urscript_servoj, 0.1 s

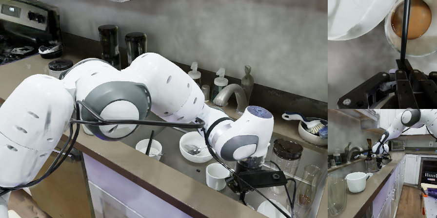R joints -23 40 -5 -95 5 136 -73, 607 -318 -109, 1 0 -100, -69 72 0, 6. Camera -41 -471 623, 68 50 -53, 60 -80 0
servoj([-0.4092, 0.7024, -0.0840, -1.6553, 0.0857, 2.3815, -1.2756])
rq_move(238)

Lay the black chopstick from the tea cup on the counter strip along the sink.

servoj([-0.4048, 0.6804, -0.0861, -1.6613, 0.0828, 2.3522, -1.2699])
rq_move(255)
